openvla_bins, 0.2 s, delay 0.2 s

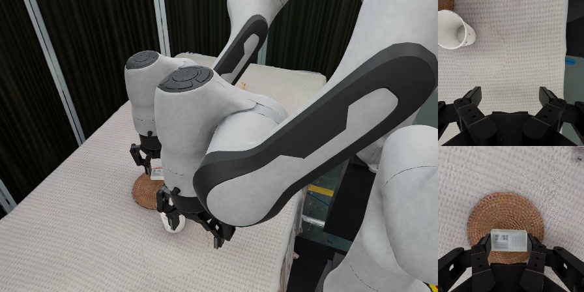R -159 67 878, 0 75 66, 100 -1 2, 51. L -43 166 604, -1 76 65, 90 28 -32, 85. Camera 692, 1 -75 -66

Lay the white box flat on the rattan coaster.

126 133 131 128 128 128 33 128 128 128 128 128 128 255
